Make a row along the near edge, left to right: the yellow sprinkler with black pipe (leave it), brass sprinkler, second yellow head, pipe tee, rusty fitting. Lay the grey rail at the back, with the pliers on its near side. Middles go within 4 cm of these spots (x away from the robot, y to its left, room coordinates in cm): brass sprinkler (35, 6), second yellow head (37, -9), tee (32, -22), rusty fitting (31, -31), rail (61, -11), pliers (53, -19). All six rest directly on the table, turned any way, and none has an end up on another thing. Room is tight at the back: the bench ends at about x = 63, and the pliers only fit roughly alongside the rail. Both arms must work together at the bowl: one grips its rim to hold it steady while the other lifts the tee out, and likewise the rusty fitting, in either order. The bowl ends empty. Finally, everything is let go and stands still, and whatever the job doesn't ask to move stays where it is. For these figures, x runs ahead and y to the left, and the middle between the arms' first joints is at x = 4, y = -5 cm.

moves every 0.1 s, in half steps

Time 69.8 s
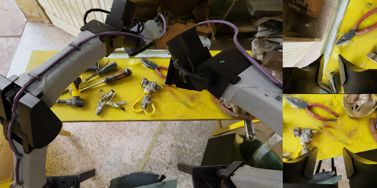C568 R535618314514581557598498478062 L500623355555568549536533413034

R549498505478482504500 L526484462492474485500
R548504511475480505500 L528482463491472482500
R560506524470480505500 L534482459490468479500
R545512518476484503500 L525482465492474485500
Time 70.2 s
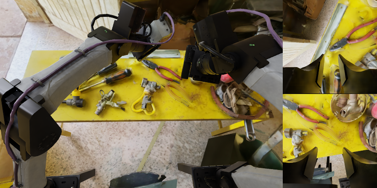C568 R546616318511585551598498482062 L507621351557564552547527416034

R534518522473480504500 L525482468493474483500
R534518526472478506500 L525486470493472483500
R545510543471480508500 L530488468492468480500
R537512533476486508500 L521488473492474485500
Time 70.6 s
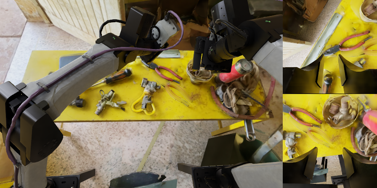C568 R554615325509589544599497487062 L514620348558560555557520420034

R527518534474484507500 L524502474492472485500
R523522539471482508500 L525514477489470486500
R529520558470480509500 L530532477488466485500
R526524536475486510500 L523532478488474489500
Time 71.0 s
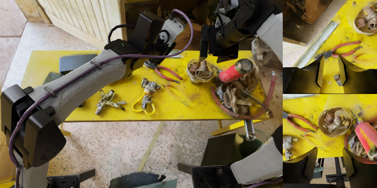C568 R561614335506592538600497493062 L521618346558555560566512426034

R525534531472486510500 L527530482489472487500
R519538532470484509500 L529528488489470486500
R523542555469484511500 L539524491489468481500
R521564556477488510500 L556534488490464477500
